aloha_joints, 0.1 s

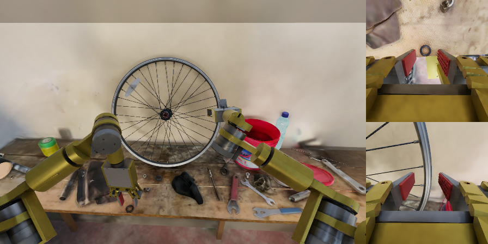R joints -40 100 -148 80 -22 -80 -126, 766 -158 276, 93 -4 -37, 0 -99 11, 49. L joints -139 -89 145 -95 -44 118 -64, 457 209 45, 1 -1 -100, -8 -100 1, 45. Torso joints 295. Base. Camera 55 -1 641, 86 1 -52, 1 -100 0
[-2.422, -1.562, 2.526, -1.651, -0.776, 2.064, -1.111, 0.54, -0.698, 1.743, -2.576, 1.390, -0.387, -1.404, -2.192, 0.59, 0.295, 0.000, 0.000, 0.000]

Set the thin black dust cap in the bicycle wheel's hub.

[-2.409, -1.562, 2.522, -1.651, -0.755, 2.065, -1.102, 0.55, -0.695, 1.743, -2.573, 1.373, -0.385, -1.392, -2.190, 0.59, 0.295, 0.000, 0.000, 0.000]
